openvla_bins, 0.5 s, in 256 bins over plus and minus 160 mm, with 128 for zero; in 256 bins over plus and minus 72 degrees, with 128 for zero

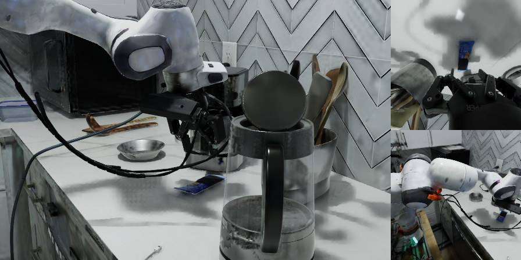R 13 50 1051, 19 86 47, -79 -15 60, 75. Camera 404, 0 -97 -25

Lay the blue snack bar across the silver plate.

127 165 138 115 124 138 203
